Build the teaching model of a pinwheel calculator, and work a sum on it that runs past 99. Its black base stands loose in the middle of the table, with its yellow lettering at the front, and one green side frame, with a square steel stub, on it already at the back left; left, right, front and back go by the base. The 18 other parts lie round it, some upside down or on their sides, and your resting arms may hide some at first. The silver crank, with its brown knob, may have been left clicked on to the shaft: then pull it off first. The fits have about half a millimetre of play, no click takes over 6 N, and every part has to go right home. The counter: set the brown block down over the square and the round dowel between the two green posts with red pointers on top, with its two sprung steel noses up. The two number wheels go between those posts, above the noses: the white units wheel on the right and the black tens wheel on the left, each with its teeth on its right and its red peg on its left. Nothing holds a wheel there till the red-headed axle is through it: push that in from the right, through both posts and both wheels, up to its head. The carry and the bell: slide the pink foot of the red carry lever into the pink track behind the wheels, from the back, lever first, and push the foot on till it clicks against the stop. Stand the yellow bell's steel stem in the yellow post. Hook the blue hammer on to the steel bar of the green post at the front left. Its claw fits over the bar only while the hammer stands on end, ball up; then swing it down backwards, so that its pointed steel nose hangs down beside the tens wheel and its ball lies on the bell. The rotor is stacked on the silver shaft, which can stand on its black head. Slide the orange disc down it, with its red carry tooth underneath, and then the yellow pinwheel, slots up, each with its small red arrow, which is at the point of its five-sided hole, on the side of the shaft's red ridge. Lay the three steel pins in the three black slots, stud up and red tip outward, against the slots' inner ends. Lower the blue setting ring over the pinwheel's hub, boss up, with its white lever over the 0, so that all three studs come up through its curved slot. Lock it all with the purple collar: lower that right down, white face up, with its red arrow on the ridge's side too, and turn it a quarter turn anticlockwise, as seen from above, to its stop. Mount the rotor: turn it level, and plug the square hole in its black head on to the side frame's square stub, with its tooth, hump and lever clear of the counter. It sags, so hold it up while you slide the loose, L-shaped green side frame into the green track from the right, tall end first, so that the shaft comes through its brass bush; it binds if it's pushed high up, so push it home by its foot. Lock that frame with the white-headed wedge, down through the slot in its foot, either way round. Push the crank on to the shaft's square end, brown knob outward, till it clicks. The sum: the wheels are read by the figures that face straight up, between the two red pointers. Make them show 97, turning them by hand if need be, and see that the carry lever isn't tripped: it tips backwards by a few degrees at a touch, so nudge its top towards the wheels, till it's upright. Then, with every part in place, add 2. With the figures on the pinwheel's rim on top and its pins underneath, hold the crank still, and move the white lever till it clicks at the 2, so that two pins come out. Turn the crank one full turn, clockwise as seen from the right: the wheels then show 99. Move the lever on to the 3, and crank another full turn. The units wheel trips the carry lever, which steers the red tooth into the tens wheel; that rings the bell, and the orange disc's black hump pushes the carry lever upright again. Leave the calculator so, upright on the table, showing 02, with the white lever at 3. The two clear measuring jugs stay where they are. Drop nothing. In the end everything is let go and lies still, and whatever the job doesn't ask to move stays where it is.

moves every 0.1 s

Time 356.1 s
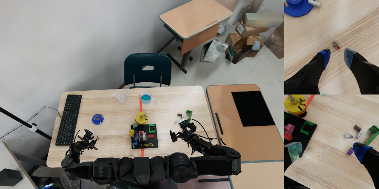C560 R548762340467567567590501543091e590688276 L413802334534577553585500447024e411722273

hold
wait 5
L501504503
L502508507499500499500
L504507506
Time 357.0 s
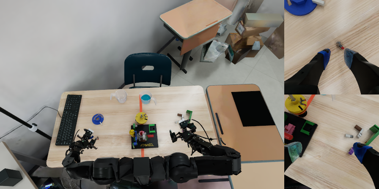C560 R548763340467567567590501543091e590688276 L412803335533578554585500448024e412723275

L505506506
L504507504
L504507504
L506507504
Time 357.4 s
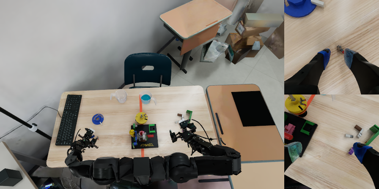C560 R548763340467567567590501543091e590688276 L412806337533578554585500448024e415726277

L505507504
L505507504
L505506503
L504503502e501499506
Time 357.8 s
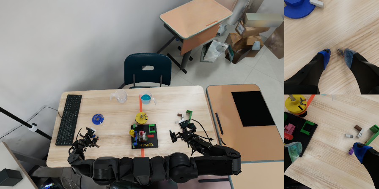C560 R548763340467567567590501543091e590688276 L414808339534577554585499448024e417727280

L503502500e499497504
L502502498499501500476
L500500500500500500476
L500500500500500500490
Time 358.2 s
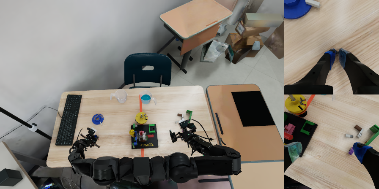C560 R548763340467567567590501543091e590688276 L415808338535577553585498447006e416727280

hold
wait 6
L502487500500499500496
L503474500500498500496
L519468500501491499496
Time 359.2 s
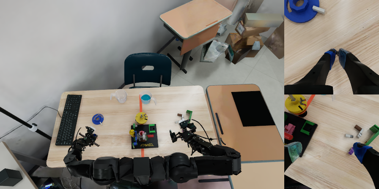C560 R548763340467567567590501543091e590688276 L413801340529577556588501453006e412722276

L535472498500485499496
L550482494499487497496
L550489494500489497496
L544493495500489498496
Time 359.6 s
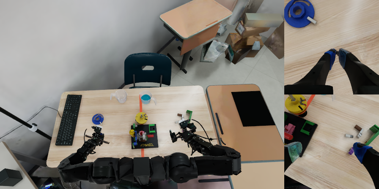C560 R548763340467567567590501543091e590688276 L428795339516577562596501473006e409717270

L543497496500489498496
L545501497500489497496
L545504496500488497496
L541509497500488497496
